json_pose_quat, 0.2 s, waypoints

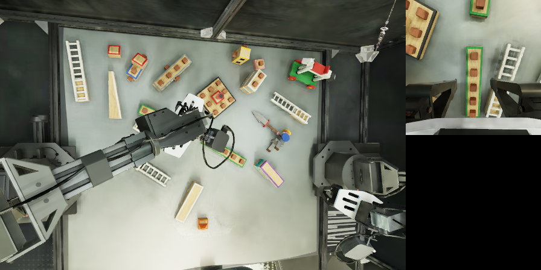R -25 -273 197, -1 1 -100, -34 -94 -1, 34. L 154 116 62, 0 -2 -100, -93 38 -1, 50. Camera 144 198 711, -3 -24 -97, 1 -97 24
{"right": {"position": [-0.025, -0.273, 0.197], "rotation": [0.006, -0.985, 0.172, 0.008], "gripper": 0.034}, "left": {"position": [0.154, 0.116, 0.062], "rotation": [0.005, 0.559, -0.829, 0.007], "gripper": 0.050}}

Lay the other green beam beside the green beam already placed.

{"right": {"gripper": 0.035}, "left": {"position": [0.155, 0.118, 0.039], "rotation": [0.002, 0.557, -0.831, 0.000]}}
